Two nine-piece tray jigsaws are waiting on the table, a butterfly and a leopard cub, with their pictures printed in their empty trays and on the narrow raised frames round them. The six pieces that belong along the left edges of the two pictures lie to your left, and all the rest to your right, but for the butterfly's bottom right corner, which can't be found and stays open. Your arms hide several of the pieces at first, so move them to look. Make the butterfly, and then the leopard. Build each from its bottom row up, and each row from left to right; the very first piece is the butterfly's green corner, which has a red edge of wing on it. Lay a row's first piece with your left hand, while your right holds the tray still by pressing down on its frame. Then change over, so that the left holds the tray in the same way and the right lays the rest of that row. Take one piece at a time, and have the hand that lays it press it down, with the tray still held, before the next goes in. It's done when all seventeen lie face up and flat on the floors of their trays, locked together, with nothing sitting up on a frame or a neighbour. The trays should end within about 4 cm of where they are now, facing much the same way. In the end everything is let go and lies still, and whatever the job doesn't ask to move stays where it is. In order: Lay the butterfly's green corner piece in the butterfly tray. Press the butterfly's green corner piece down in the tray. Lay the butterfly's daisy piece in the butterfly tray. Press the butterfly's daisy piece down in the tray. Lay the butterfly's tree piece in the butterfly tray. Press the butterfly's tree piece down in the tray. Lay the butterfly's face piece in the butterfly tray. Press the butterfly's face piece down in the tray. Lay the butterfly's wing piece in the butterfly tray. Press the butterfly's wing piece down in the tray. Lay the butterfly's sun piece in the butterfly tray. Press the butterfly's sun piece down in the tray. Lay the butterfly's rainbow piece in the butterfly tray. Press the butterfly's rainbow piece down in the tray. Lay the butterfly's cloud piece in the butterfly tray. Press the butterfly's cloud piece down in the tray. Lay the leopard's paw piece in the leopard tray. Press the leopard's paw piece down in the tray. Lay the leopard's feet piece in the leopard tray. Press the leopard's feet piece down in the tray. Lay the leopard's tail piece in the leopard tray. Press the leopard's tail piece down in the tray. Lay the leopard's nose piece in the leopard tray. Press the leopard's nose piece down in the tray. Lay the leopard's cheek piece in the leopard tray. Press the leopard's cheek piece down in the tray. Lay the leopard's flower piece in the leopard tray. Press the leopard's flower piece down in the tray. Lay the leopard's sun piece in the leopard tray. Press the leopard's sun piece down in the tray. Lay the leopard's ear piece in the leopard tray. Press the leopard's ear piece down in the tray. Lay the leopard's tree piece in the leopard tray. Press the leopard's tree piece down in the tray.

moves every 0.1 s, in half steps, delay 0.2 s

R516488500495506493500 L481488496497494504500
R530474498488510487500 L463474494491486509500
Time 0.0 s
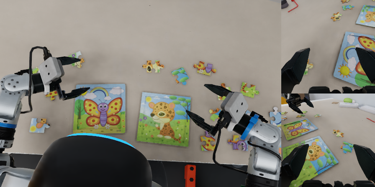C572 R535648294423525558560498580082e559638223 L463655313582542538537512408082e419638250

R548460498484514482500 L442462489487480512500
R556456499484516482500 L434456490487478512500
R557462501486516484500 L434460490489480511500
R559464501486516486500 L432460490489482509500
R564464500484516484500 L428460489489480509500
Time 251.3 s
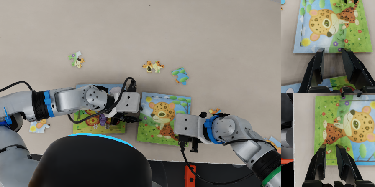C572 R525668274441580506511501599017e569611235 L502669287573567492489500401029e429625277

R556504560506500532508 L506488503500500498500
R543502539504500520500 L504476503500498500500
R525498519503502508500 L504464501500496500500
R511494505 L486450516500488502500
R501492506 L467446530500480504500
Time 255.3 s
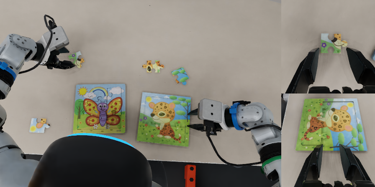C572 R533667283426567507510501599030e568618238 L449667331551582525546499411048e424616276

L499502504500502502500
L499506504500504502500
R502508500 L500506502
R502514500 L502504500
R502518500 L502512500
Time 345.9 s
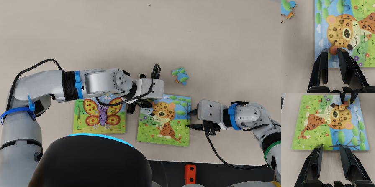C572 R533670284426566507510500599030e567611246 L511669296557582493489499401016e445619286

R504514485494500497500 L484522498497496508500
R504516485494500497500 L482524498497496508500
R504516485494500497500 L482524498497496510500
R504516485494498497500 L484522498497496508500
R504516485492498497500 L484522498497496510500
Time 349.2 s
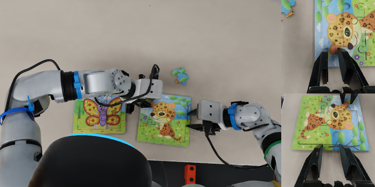C572 R533670284426566507510500600030e567611246 L510670296557582493488500401016e445619286

R506516487491500495500 L480518502499496508500
R506516487491502495500 L480518502499496510500
R506516485491502495500 L480518502497496510500
R506516485491502495500 L480518502497496510500
R506516485492500497500 L480518502497496510500
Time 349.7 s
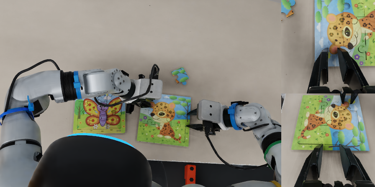C572 R533670284425566507510500600030e567611246 L510670296557582493488500401016e445619286

R504514485494500497500 L480518502499494510500
R504514487494500497500 L480518502499494510500
R506516487491500495500 L482518502499496508500
R506516485491500495500 L480518500497496508500
R506516487493500495500 L480518500497496508500
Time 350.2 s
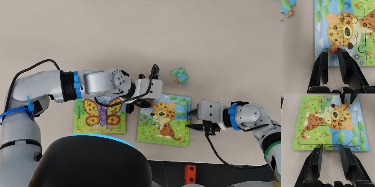C572 R533670284425566507510500599030e567611246 L510670296557582493488500401016e445619286

R506516487494500497500 L498502496499498504500
R506516485494500497500 L513486492500500500500
R506516485492500497500 L507476489499500492500
R506516487491500495500 L500464486498500480500
R501506496494500497500 L484470466496502466514
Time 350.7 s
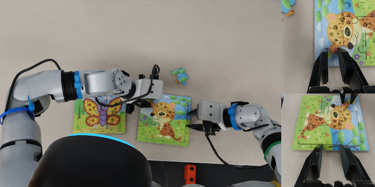C572 R533670284425566507510500600030e567611246 L510669296556583494489500401016e444619286

R497496504498500498500 L474478451497504460514
R493488511500502500500 L469486441499504462508
R495478509502504498500 L491482463503506471500
R499466506501506496500 L510478483504506481500
R524456495501514490500 L516482498505504489500
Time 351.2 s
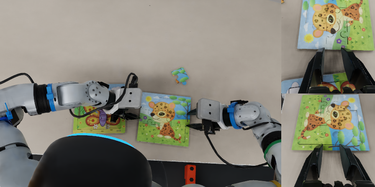C572 R533670284427568506510502599030e567610245 L501669288569572492491497400029e430621280

R545454486500522484500 L510488499503502494500
R535468490499516488500 L508488501
R537484487499512490522 L508490501
R550494484499512490522 L506492501
R574494477498516486513 L504494500
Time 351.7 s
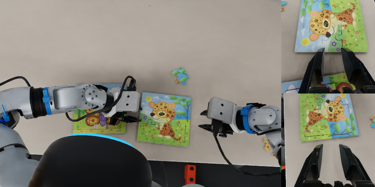C572 R541662282435575514522501597034e568602238 L502667287572568491489499401029e429621278

R556498481499512490500 L502496500
R556500481497512490500
R564500478497514488500
R579498474496518486500
R560498481497512490500
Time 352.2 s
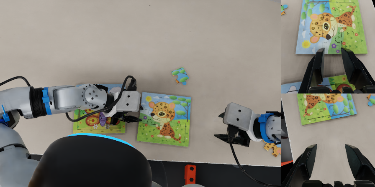C572 R553662278443580518532501595051e568600234 L503666287573567491489499401029e429621278

R560498481497512490500
R568498478497514488500
R581498474494518487500
R562496480497514488500
R562498480497514488500
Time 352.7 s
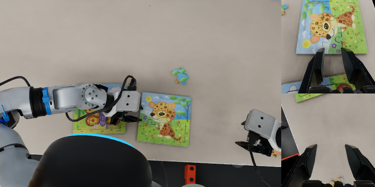C572 R567662273453586521543502590051e568599232 L502666287573567492489499401029e429621278

R568498476495514489500
R581498474492518487500
R564498480495514491500
R554504483497514488500
R546510484497514488500
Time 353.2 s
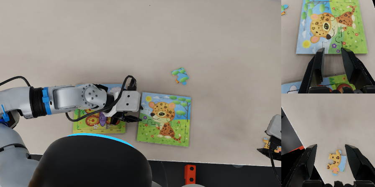C572 R581663268462590521552502585051e568601233 L502666287573567492489499401029e429621278

R542512485495514489500
R539510487495512491500
R533508488495510493500
R527506489497508494500
R523504489497506492500
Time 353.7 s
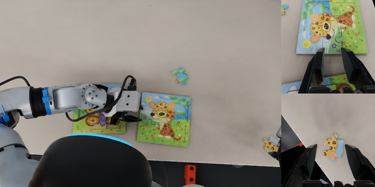C572 R589665266469593521560502580051e568605235 L502666287573567492489499401029e429621278

R521506491497506492500
R519508490495508493500
R521510489495508493500
R517508488495506493500
R515504490495504495500
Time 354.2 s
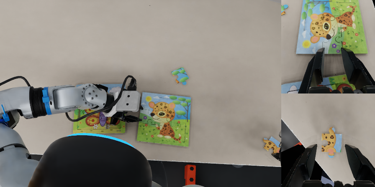C572 R592667265473594520563502577051e569607237 L502666287573567492489499401029e429621278

R511500491
R509498493
R507498493
R507498493
R505498495
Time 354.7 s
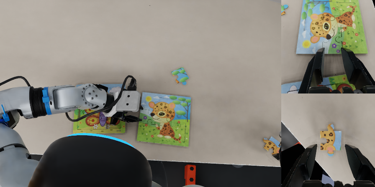C572 R594668265475595520565502576051e569608237 L502666287573567492489499401029e429621278

R505498495
R504498498
hold
hold
hold
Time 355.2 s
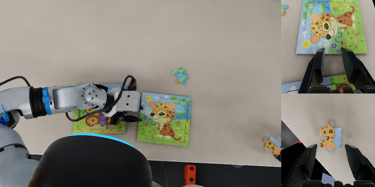C572 R595668264476595519565501576051e569608237 L502666287573567492489499401029e429621278

R500504500
R500506500
R500506500 L500510500
L500518500
R500510500500498500500 L500522500
R500520500 L501520496
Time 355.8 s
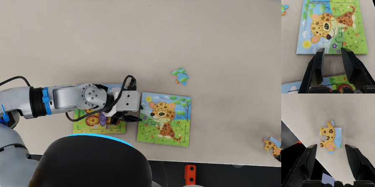C572 R595668264476595519565501576051e569609237 L503667287574567492489500401029e429621278

R498524500500496500500 L495518495499502504500
R498520500500498500500 L491520493497500506500
R498510502 L487522494495500509500
R496510500 L485524494495498509500
R496510500498500502486 L487524494495498509500
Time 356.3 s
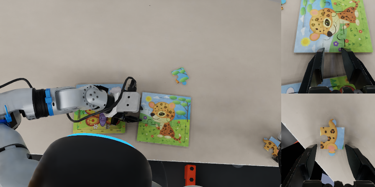C572 R595671264475595518564501577051e568611238 L502669287573568492489500401029e429623278

R496510499498500502486 L487522494495500509500
R496510499496500502491 L487522492495500509500
R494510497 L489520491495500509500
R494510497 L489520491497500508500
R492510497 L489520491495498509500
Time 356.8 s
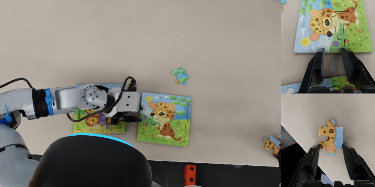C572 R595671264476595519564501577041e568612238 L502669287573567492489499401029e429623278

R494500499498498502507 L489520491497500506500
R496494500 L487520494495498509500
R498492500500498502500 L487520492497498506500
R500488500 L487520492495498509500
R502484502 L487520492495498509500
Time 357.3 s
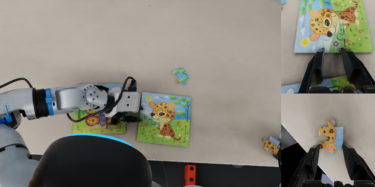C572 R594671264475595518564502577041e568612238 L502669287573567492489500401029e429623278

R502480502 L487520494495498509500
R502482500 L487520494495498509500
R502486500 L487520494495498509500
R500492500 L487520492495500509500
L487520492495500509500
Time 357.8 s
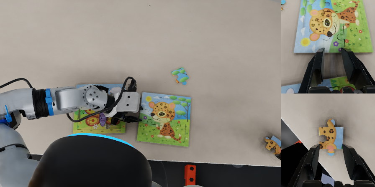C572 R595668264475595519564501577041e569610237 L503669287574567492489500401029e429623278

L487520492495498509500
L489520491495500509500
R504498501 L489520491495500509500
L487520492495498509500
L489518491495498507500
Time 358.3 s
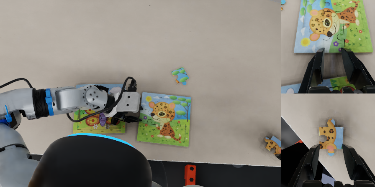C572 R594668264474595518564502577041e569609237 L503669287573567492489500401029e429623278

L487520492495498507500
L487520494495498509500
L487520492495498509500
L487520492495498509500
L487520492495498509500
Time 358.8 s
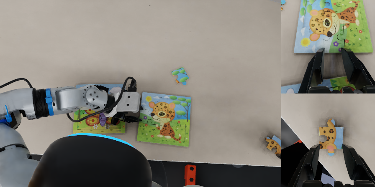C572 R595668264475595519564501577041e568608237 L503669287574567492489500401029e429623278

R479486509500494500500 L487520494495498509500
R458474517500490500500 L487520494495498509500
R434480518496486500500 L487520494495498509500
R419502516490484501500 L487520492495498509500
R418504520492482501500 L487520492495498509500
R419502528496482500500 L487520492495498509500
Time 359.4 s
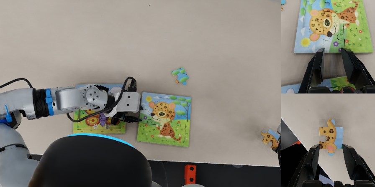C572 R588663268475595520560499580041e568600234 L503669287573567492489500401029e429623278

R417502532498482498500 L487520494495498509500
R420502534500482498500 L487520494495498509500
R420500536500480498500 L487520494495498509500
R420498536502480498500 L487520492495498509500
R420498538502482498500 L487520492495498509500
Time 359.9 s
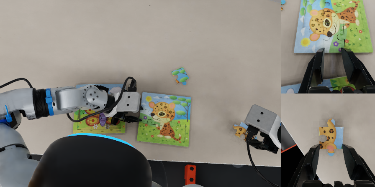C572 R571663273472595514551502586041e567596231 L503669287573567492489500401029e429623278

R418498538502482500500 L487520492495498509500
R418498538502482500500 L487520494495498509500
R420496538502482498500 L487520494495498509500
R420496538504482498500 L487520494495498509500
R418494538504482500500 L487520492495498509500
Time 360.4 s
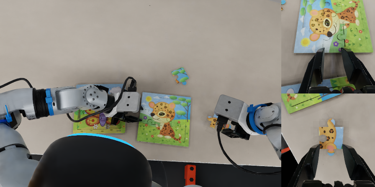C572 R555663280471595510541503591041e567597236 L503669287573567492489500401029e429623278

R420494538504482500500 L487520492495498509500
R418492538504482500500 L487520492495498509500
R420494538504482500500e487526558 L487520494495498509500
R424492536504484500500e485526554 L487520494495498509500
R447490531508488499500 L487520494495498509500
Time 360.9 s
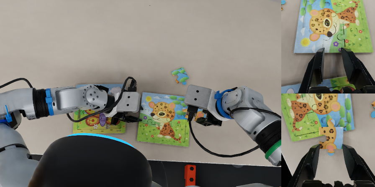C572 R538664287470595506530504595041e566600246 L503669287573567492489500401029e429623278

R461494529510488497500 L487520492495498509500
R465502524508486497500 L487520492495498509500
R463506525508486499500 L487520492495498509500
R471504524508490499500 L487520494495498509500
R476504519506490499500 L487520494495498509500
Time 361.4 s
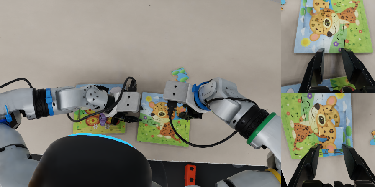C572 R528666291469595503522504598041e563605255 L503669287573567492489500401029e429623278

R480502515506490499500 L487520494495498509500
R484502514506492497500 L487520492495498509500
R483502512506490499500 L487520492495498509500
R483506512506490499500 L487520492495498509500
R484504514506490499500 L487520494495498509500
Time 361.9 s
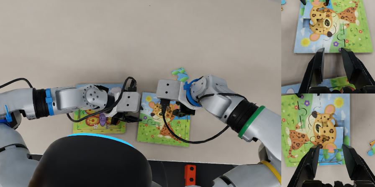C572 R524668293469595502518504598041e561607258 L503669287573567492489500401029e429623278

R485502512506492499500 L487520494495498509500
R489498509506494499500 L487520494495498509500
R493494509506494499500 L487520492495498509500
R491492507506494499500 L487520492495498509500
R491492507506494499500 L487520492495498509500
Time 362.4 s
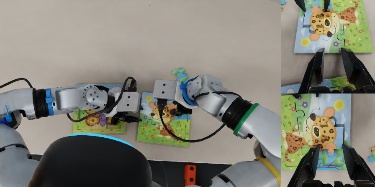C572 R523670294469595501516504599041e560608260 L503669287573567492489500401029e429623278

R491492507506494501500 L487520494495498509500
R493492507506496501500 L487520494495498509500
R493492507 L487520494495498509500
R497494504 L487520492495498509500
L487520492495498509500
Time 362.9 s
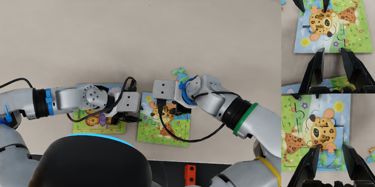C572 R522670294469595502514502599041e560608260 L503669287573567492489500401029e429623278

L487520492495498509500
L487520494495498509500
L487520494495498509500
L487520494495498509500
R502506500 L487520492495498509500
R502510500 L487520492495498509500
R502510500 L487520492495498509500
R502508498 L487520494495498509500
R502506498 L487520494495498509500
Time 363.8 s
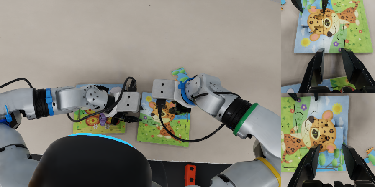C572 R522669295469595504513500599041e560608260 L503669287573567492489500401029e429623278

R501506496 L487520494495498509500
R501504496 L487520492495498509500
R501506496 L487520492495500509500
R501504496 L487520492495498509500
L487520494495498509500
L487520492495498509500
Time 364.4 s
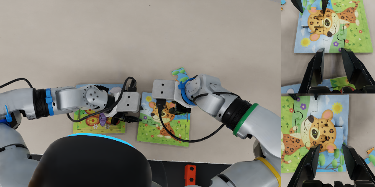C572 R522670295469595504513501599041e560609260 L503669287573567492489500401029e429623278

L487520494495498509500
L487520492495498509500
L487520494495498509500
L487520492495498509500
R500500500500500500514 L487520492495498509500
R500500500500500500510 L487520492495498509500
R500500500500500500505 L487520492495498509500
L487520494495498509500
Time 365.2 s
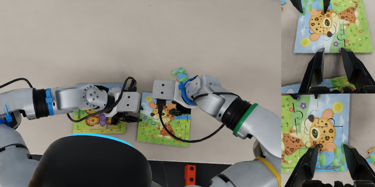C572 R522670295469595503514501599048e560609260 L503669287573567492489500401029e429623278

L487520494495498509500
L487520494495498509500
R500492500 L487520492495498509500
R500482500 L487520492495498509500
R486486504500500500460 L487520492495498509500
R474492505500500500460 L487520492495498509500
R474496505500500500471 L487520494495498509500
R485500506502500500490 L487520494495498509500
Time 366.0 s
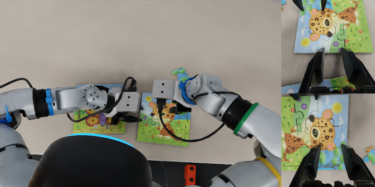C572 R521669295470595503513501599028e560608261 L503669287573567492489500401029e429623278

R487502506 L487520494495498509500
R489506505 L487520492495498509500
R495510505 L487520492495500509500
R500512502 L487520492495498509500
R502512498498502500500 L487520492495498509500
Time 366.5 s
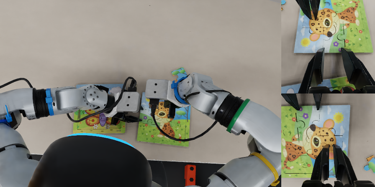C572 R518670295470595502513501599007e558609263 L503669287573567492489500401029e429623278

R503512496 L487520492495498509500
R507514491 L487520492495498509500
R507516491496502497500 L487520494495498509500
R509518489496502497500 L487520492495498509500
R507516489494502497500 L487520494495498509500
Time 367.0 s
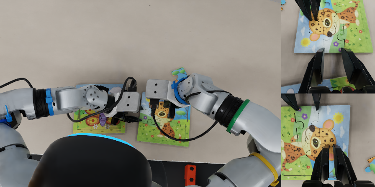C572 R518671295468595503513501599007e558610263 L503669287573567492489500401029e429623278

R507516489496502497500 L487520492495498509500
R507516489496502497500 L487520492495498509500
R507516489496502497500 L487520494495498509500
R507516491496502497500 L487520494495498509500
R507516491496502497500 L487520494495498509500
R507516489496502497500 L487520492495500507500
R507516489496502497500 L487520492495500507500
R507516489496502497500 L487518492495500507500
R507516489496502497500 L487518492495498509500
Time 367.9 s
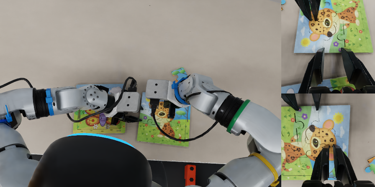C572 R518671295468595503513501599007e558610263 L503669287573567492489500401029e429623278

R507516489496502497500 L487518492495498509500
R507516491496502497500 L487520492495498509500
R507516491496502497500 L487520494495498509500
R498504496498502496500 L485520494495498509500
R488492503502500498500 L485520494495498509500
R490480503502506502500 L487520492495498509500
R495468505503510506500 L487520494495498509500
R499454510503522512500 L487520492495498509500
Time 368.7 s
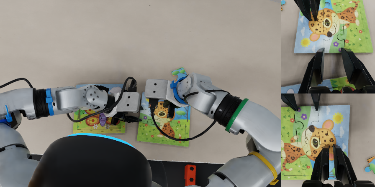C572 R518670295470595503514501599007e558609263 L503669287574567492489500401029e429623278

R504448520504532516500 L487520492495498509500
R512460529506540517540 L487520492495498509500
R516476534508540519540 L487520494495498509500
R521488540508542519530 L485520494495498509500
R523490543510542519511 L485520494495498509500
